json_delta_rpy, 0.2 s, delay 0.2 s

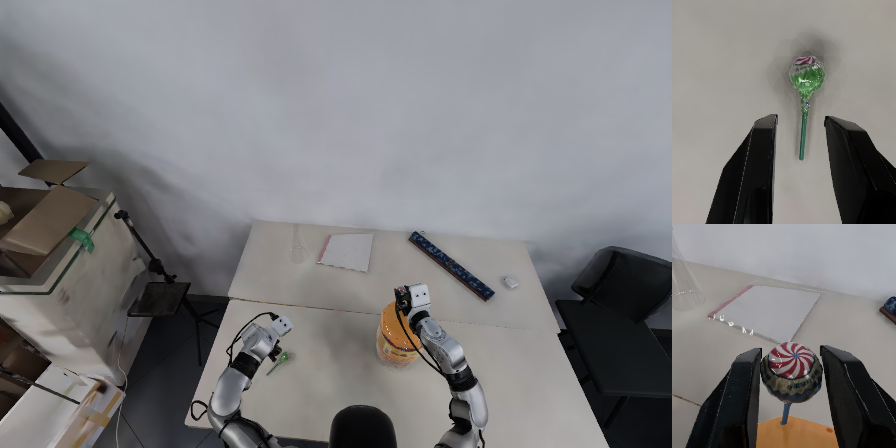R 452 -121 267, 91 33 -25, 34 -94 0, 26. L 324 242 92, 22 -22 -95, -67 -74 2, 21. Camera -57 64 1064, 69 2 -72, 6 -100 3

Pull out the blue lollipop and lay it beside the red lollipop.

{"right": {"position": {"x": 1.2, "y": -0.9, "z": 3.5}, "rotation": {"roll": -0.5, "pitch": 1.1, "yaw": 0.0}, "grip": 0.26}}
